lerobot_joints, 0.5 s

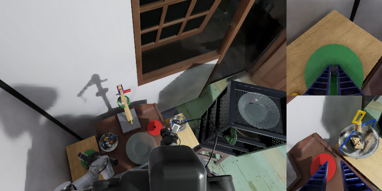R joints -9 -17 45 -113 30 75 -6, 385 -117 167, 76 -14 -64, -39 -88 -27, 28. L joints -2 53 -49 -100 -9 79 -38, 222 463 57, 30 64 -71, 91 -42 0, 15. Camera 48 59 1342, 46 -1 -89, -4 -100 -1
{"right_j1.pos": -9.4, "right_j2.pos": -17.5, "right_j3.pos": 45.1, "right_j4.pos": -112.9, "right_j5.pos": 29.8, "right_j6.pos": 75.0, "right_j7.pos": -5.8, "right_grip.pos": 27, "left_j1.pos": -2.3, "left_j2.pos": 52.7, "left_j3.pos": -49.1, "left_j4.pos": -100.3, "left_j5.pos": -9.2, "left_j6.pos": 78.8, "left_j7.pos": -38.3, "left_grip.pos": 14}

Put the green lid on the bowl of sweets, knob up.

{"right_j1.pos": -14.3, "right_j2.pos": -14.9, "right_j3.pos": 57.6, "right_j4.pos": -97.6, "right_j5.pos": 40.1, "right_j6.pos": 69.6, "right_j7.pos": -1.1, "right_grip.pos": 39, "left_j1.pos": -0.3, "left_j2.pos": 55.8, "left_j3.pos": -46.8, "left_j4.pos": -107.5, "left_j5.pos": -7.7, "left_j6.pos": 82.4, "left_j7.pos": -37.0, "left_grip.pos": 0}
